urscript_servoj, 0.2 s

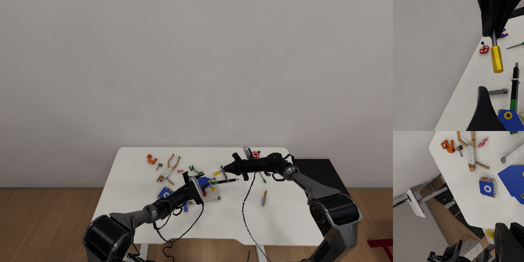R joints 13 103 -68 70 51 0, 371 -51 284, 19 81 -56, -44 -44 -78, 6. L joints -29 89 -28 26 -45 22, 316 58 283, 65 -71 -27, -71 -43 -56, 39. Camera -49 76 1019, 67 2 -75, 1 -100 -2
servoj([0.2268, 1.7904, -1.1797, 1.2296, 0.8962, 0.0011]) # right
rq_move(239) # right
servoj([-0.4977, 1.5475, -0.4815, 0.4614, -0.7831, 0.3877]) # left
rq_move(155) # left

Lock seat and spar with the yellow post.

servoj([0.2307, 1.7739, -1.1760, 1.2348, 0.9024, 0.0117]) # right
rq_move(255) # right
servoj([-0.5277, 1.5883, -0.5201, 0.4470, -0.8079, 0.4007]) # left
rq_move(159) # left
